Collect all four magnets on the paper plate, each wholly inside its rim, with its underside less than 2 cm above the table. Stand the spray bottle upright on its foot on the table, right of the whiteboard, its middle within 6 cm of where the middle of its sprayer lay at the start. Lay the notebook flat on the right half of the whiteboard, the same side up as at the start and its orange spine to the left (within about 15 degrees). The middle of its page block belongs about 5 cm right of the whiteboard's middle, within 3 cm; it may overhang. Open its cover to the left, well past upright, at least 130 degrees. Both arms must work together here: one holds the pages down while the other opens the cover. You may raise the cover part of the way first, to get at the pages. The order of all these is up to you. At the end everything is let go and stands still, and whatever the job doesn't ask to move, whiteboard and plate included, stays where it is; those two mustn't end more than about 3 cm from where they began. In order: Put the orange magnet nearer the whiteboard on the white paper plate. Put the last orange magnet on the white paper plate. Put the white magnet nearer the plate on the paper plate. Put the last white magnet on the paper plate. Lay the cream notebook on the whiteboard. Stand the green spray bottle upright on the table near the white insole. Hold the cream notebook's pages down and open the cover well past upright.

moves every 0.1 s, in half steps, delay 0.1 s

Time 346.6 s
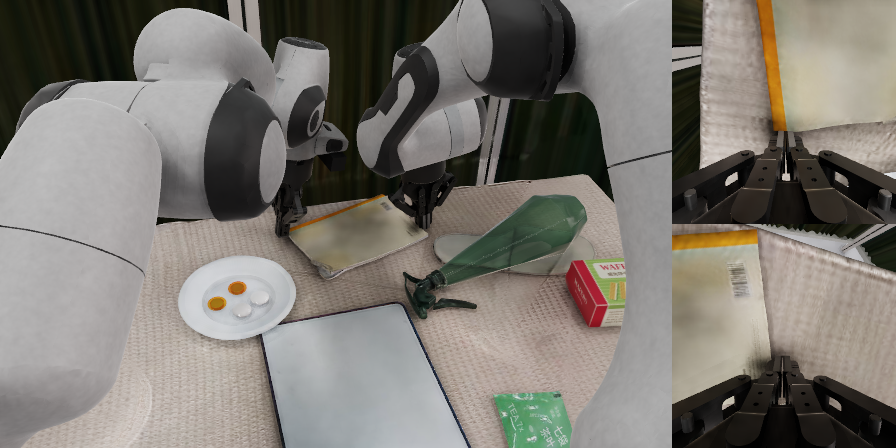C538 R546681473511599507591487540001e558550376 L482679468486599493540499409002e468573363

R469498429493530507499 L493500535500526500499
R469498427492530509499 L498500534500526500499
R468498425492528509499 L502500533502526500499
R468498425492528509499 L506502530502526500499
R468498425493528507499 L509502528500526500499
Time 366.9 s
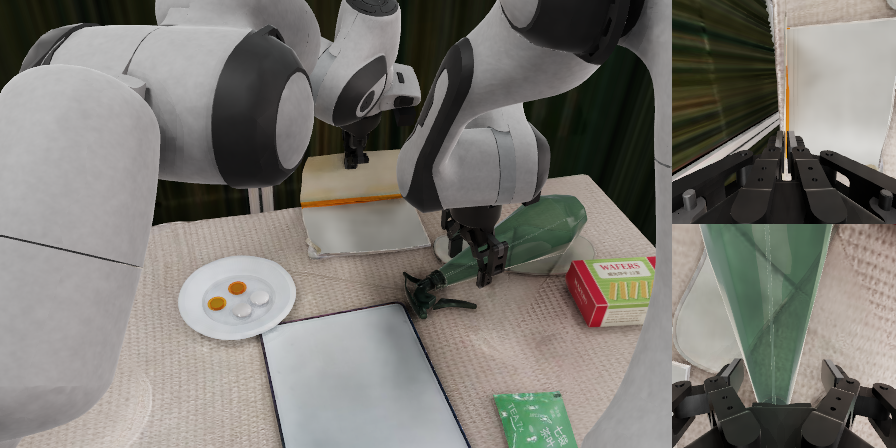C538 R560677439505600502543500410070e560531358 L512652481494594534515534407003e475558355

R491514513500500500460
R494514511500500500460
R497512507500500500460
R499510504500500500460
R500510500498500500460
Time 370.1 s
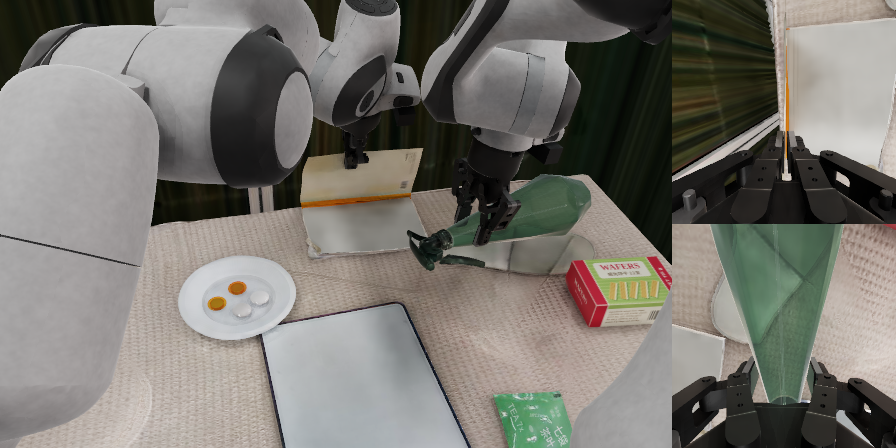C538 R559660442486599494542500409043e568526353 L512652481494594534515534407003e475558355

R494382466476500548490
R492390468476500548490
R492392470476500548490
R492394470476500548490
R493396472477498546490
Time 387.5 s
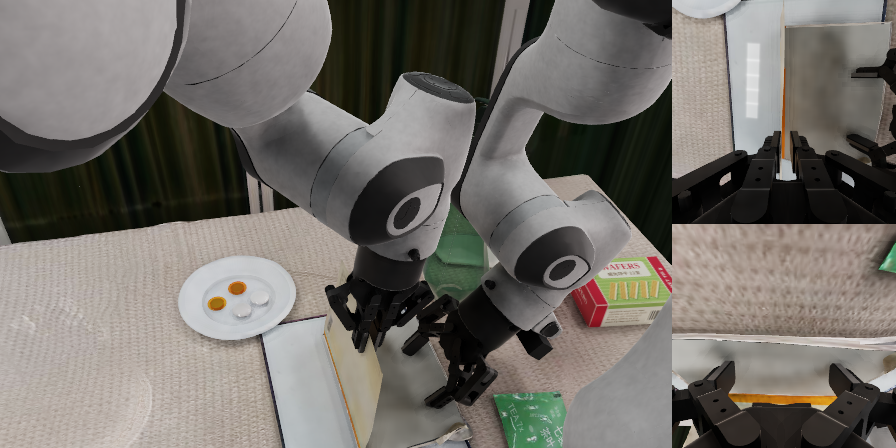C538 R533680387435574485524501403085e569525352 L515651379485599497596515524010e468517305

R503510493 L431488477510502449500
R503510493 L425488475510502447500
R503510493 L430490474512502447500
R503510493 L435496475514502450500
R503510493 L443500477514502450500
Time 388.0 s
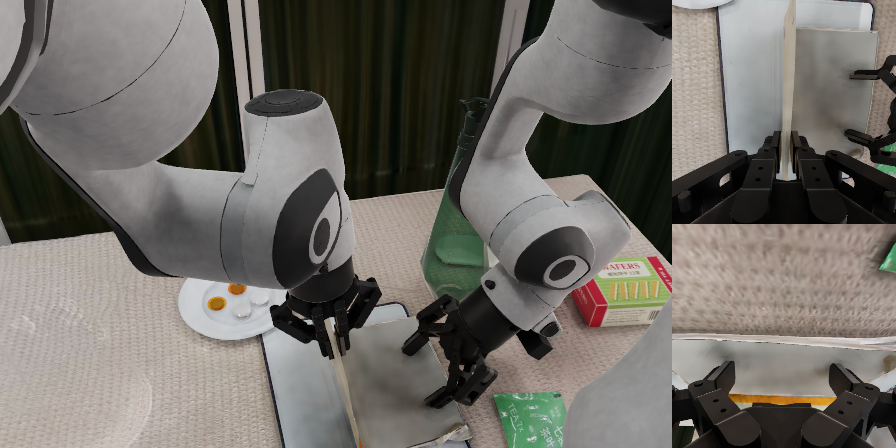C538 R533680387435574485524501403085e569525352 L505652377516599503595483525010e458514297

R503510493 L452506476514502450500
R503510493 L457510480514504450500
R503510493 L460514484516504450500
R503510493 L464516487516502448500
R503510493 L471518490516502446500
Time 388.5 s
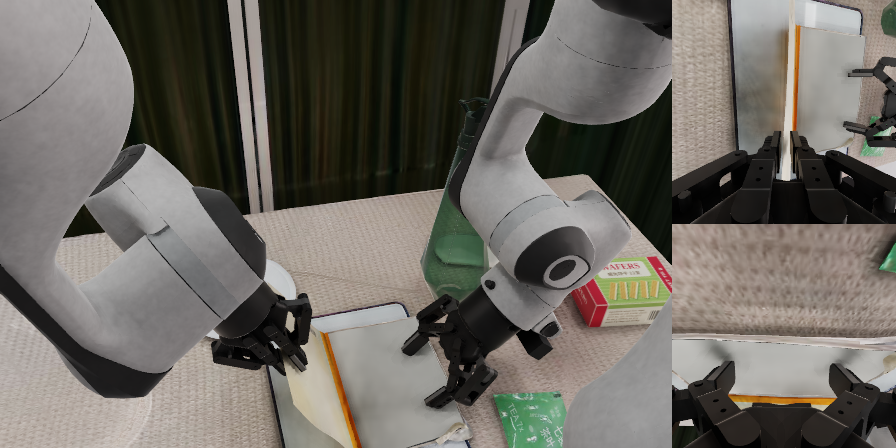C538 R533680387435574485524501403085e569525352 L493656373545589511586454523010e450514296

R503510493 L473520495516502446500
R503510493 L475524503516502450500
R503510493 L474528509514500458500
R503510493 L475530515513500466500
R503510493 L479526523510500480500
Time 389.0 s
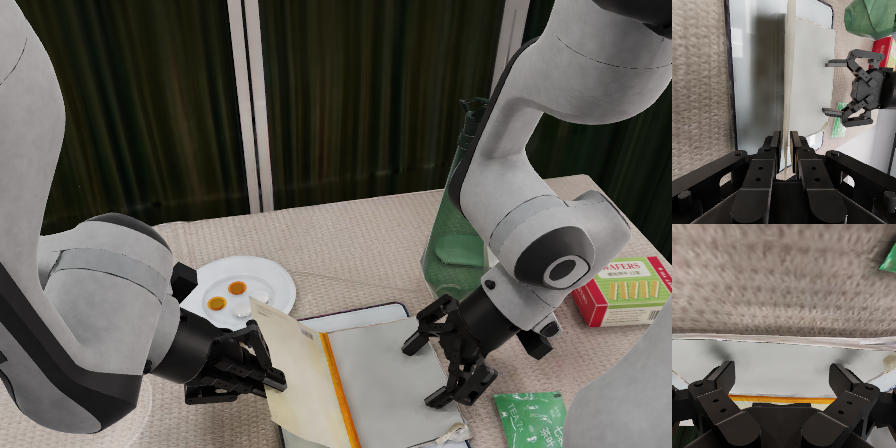C538 R533680387435574485524501403085e569525352 L488659368571568516566427518010e449515301

R503510493 L484524530511500484500
R503510493 L487520534513498486500
R503510493 L490516533514498482500
R503510493 L484518531514498482500
R503510493 L482518531514498482500
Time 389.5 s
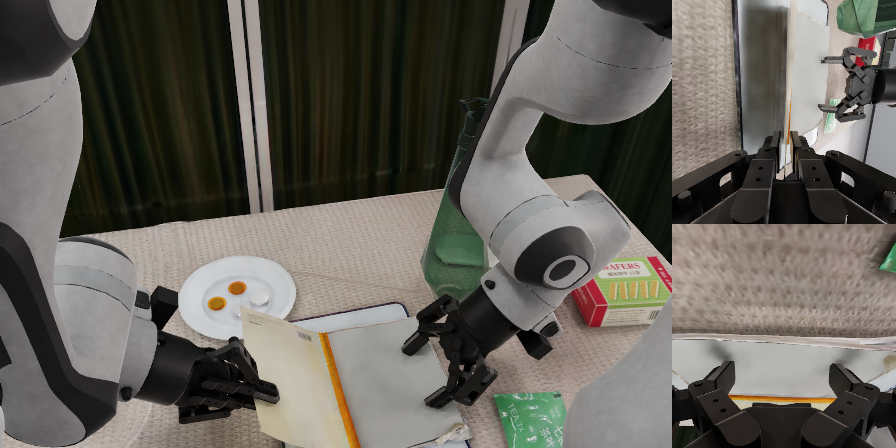C538 R533680387435574485524501403085e569525352 L486662367579559516557420517010e457517311

R503510493 L479520533513498484500
R503510493 L483516533512498490500
R503510493 L487512534513498494500
R503510493 L493506535513498496514
R503510493 L497500536513498496514
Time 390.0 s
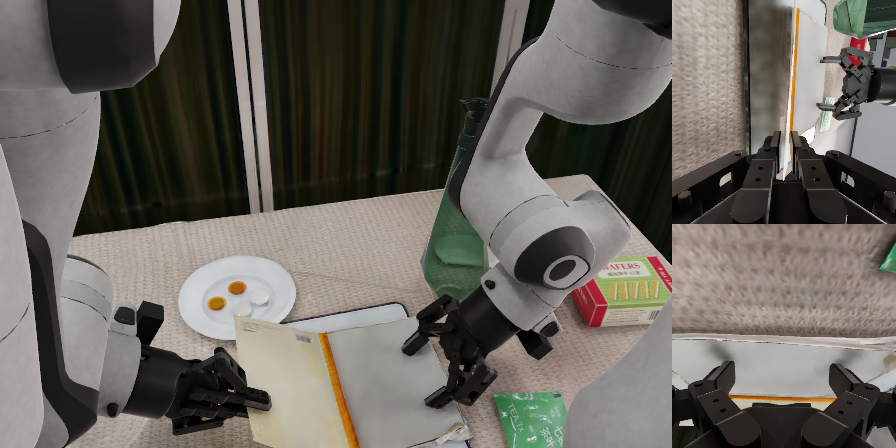C538 R533680387435574485524501403085e569525352 L484665366583554517551416517010e462521320

R503510493 L499498535513496496513
R503510493 L498498534513496496500
R503510493 L497502526509498498500
R503510493 L497504516
R503510493 L498506508
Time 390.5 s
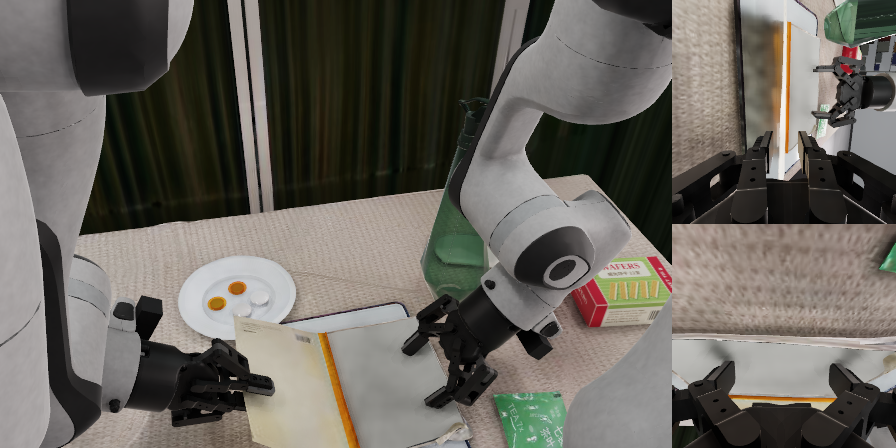C538 R533680387435574485524501403085e569525352 L484664370583551520550414513024e463522322

R503510493 L500504502
R503510493
R503510493
R503510493 L502494500
R503510493 L502494500
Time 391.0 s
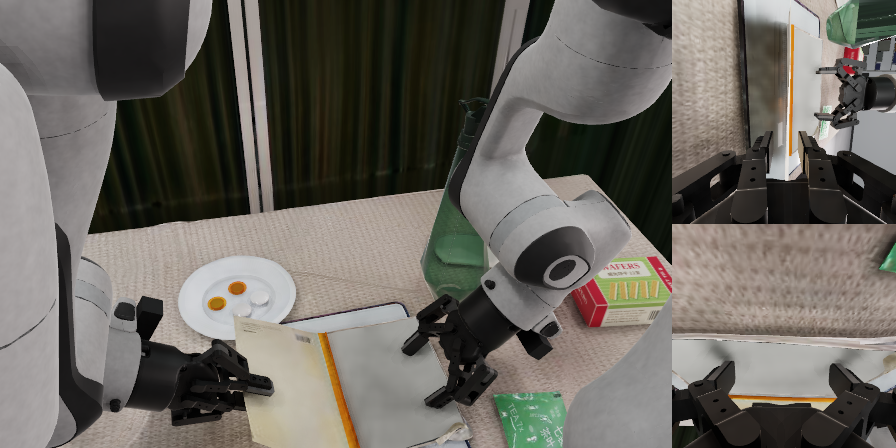C538 R533680387435574485524501403085e569525352 L484666371583552520550414513024e464523324

R503510493 L502494500
R503510493 L502494500
R503510493 L502494500
R503510493 L502494500
R503510493 L502494500
R503510493 L502494500
R503510493 L502494500
R503510493 L500496500
R503510493
R503510493
R503510493
R503510493
R508488491 L483490493
R512468488 L468480488
R523446486 L454470485
R532424482 L447462482
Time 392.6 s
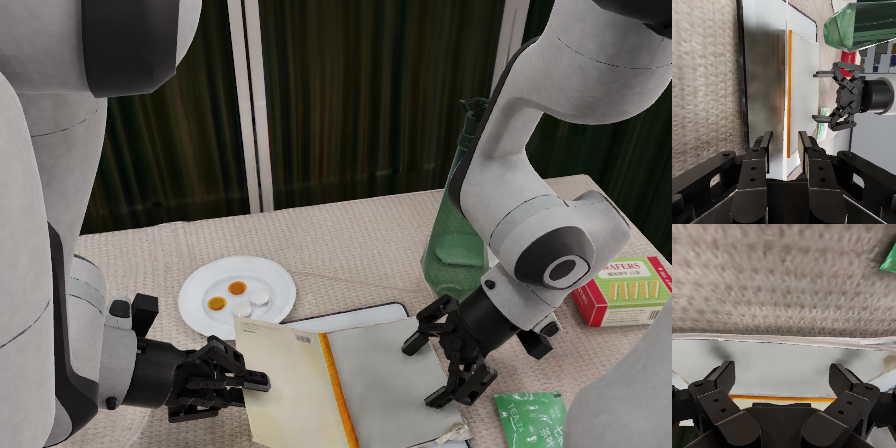C538 R533680387435574485524501403085e570525352 L482664371583551522550414512024e462522322

R543406478 L446452484498502500540
R549390467 L450446486498502500540
R540404463 L463450491498502500540
R528424463497504504500 L475458493500502500540
R516446460497504504500 L485470491498504502534
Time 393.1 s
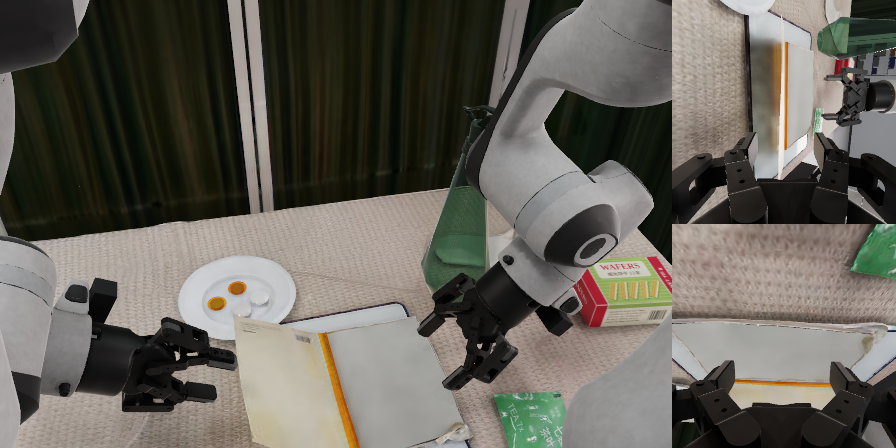C538 R539671388436576485525502403085e572520343 L472657371583551523549414513057e453518313

R510462461495502503500 L490480488498506502522
R507468463493502503500 L488486488496506501509
R508470467493502503500 L486488489495506503500
R509468475 L484488489495504503500
R506470491 L488492489495504503500
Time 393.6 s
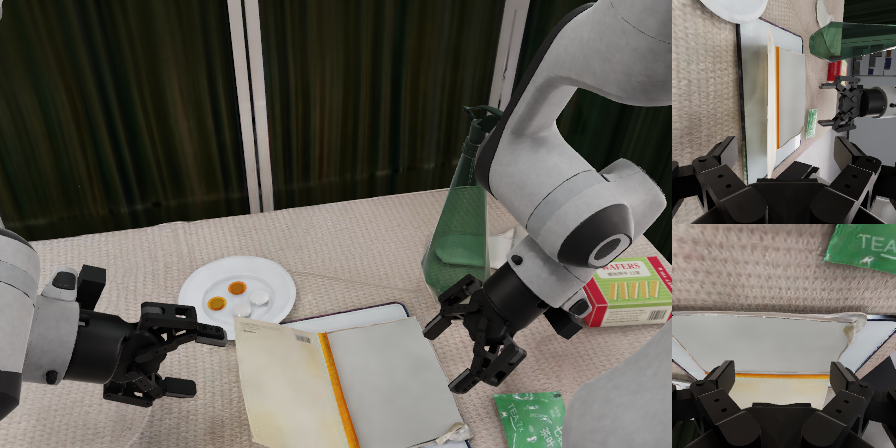C538 R540669384436575483525499403085e574518339 L470652371583550523549413512085e447516307

R504472503 L492494490
R498478510 L494498489497504504500
R498486510 L494502487497506504500
R498496508 L495502485495506503500
R499504504 L496502489
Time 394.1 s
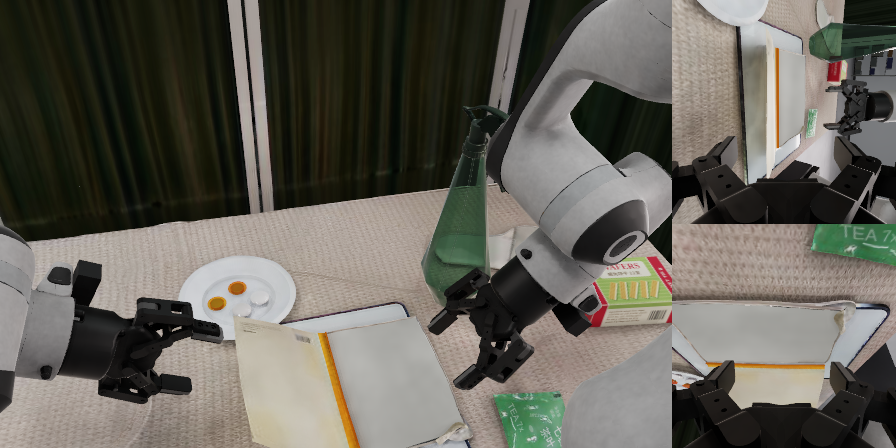C538 R541665383435574485523500403085e575517333 L469651371583551522549414512085e446516304

R500508500 L497500493
R500508500
R500508500
R500508500
R500508500
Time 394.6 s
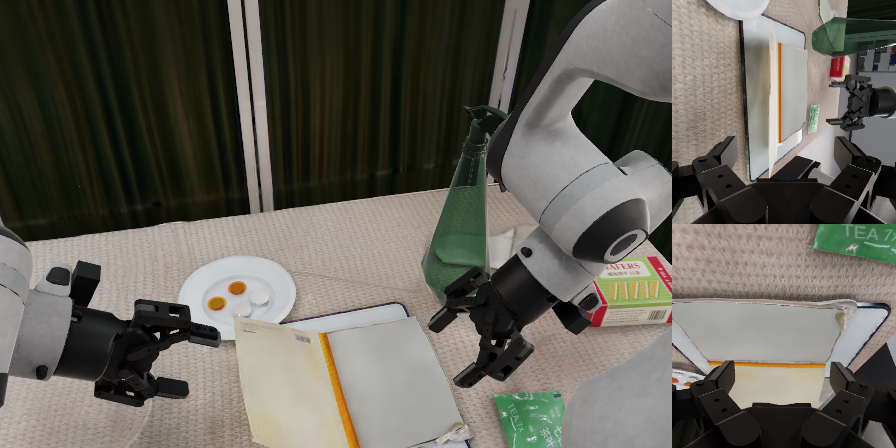C538 R541664383435574485523501403085e575516333 L469651370583552520550414513085e445516304

R500508500
R500508500
R500508500
R500508502
R500506502
R499504504
R499502506
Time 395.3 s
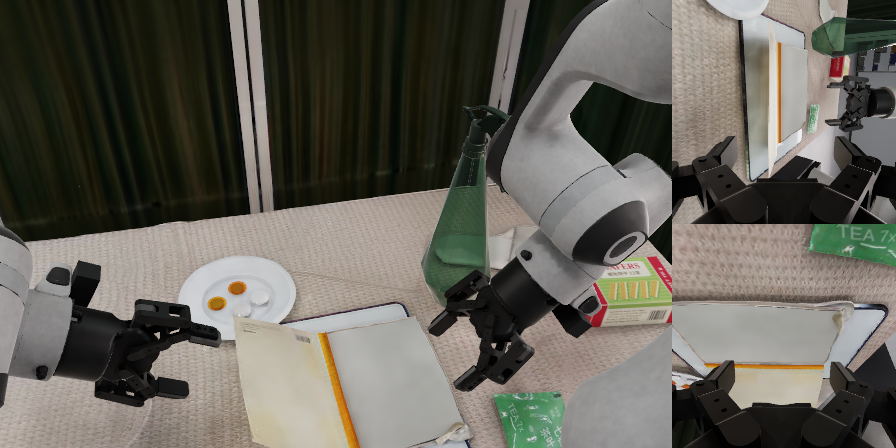C538 R541665382435574484523499403085e575517333 L469651370583552520550414513085e445516304

R498500508
R498500508
R498500508
R499500506
hold
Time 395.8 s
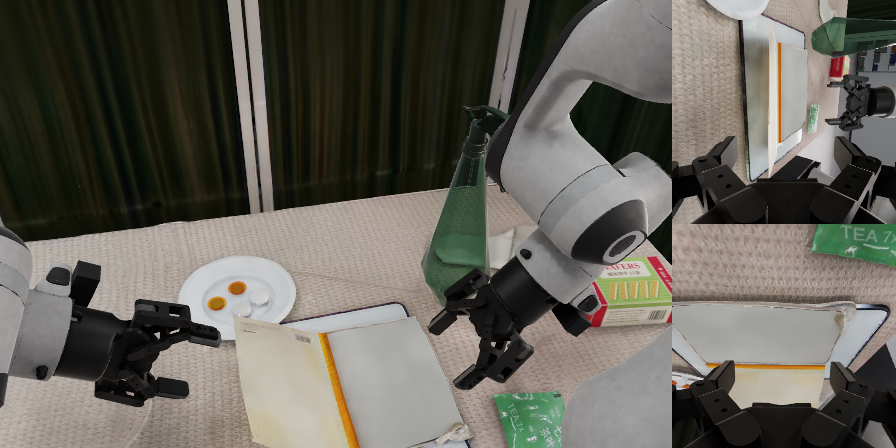C538 R541665383435574484523500403085e575517334 L469651370583552520550414513085e445516304

hold
hold
hold
hold
hold
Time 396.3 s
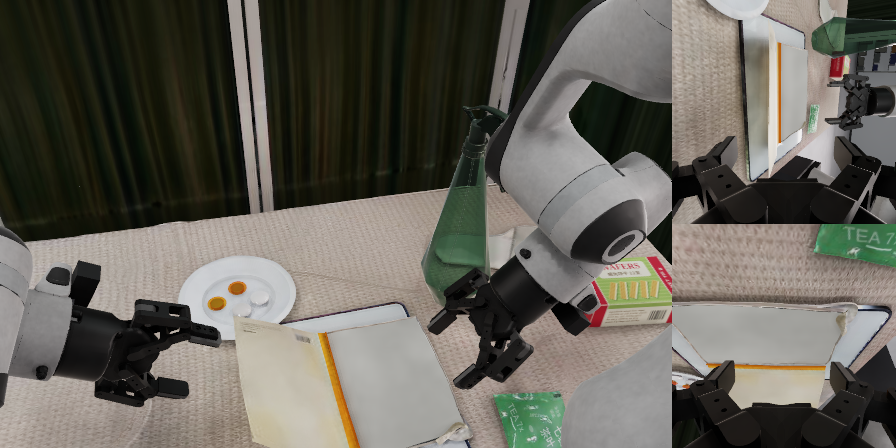C538 R541665383435574484524500403085e575517334 L469651370583552520550414513085e445516304

hold
hold
hold
hold
hold
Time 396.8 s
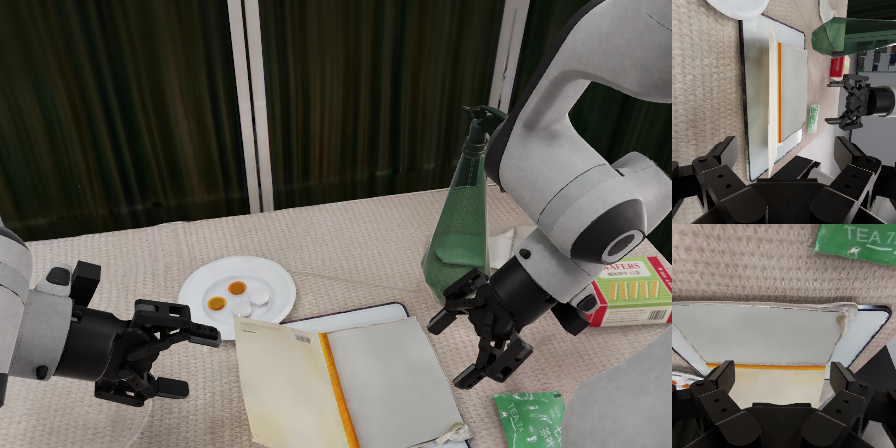C538 R541665383435574484524500403085e575517334 L469651370583552520550414513085e445516304

hold
hold
hold
hold
hold
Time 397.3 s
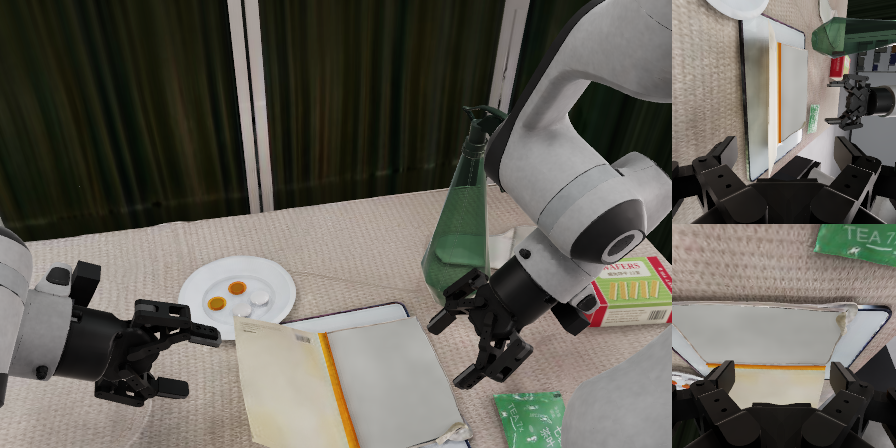C538 R541665383435574484524500403085e575517334 L469651370583552520550414513085e445516304

done
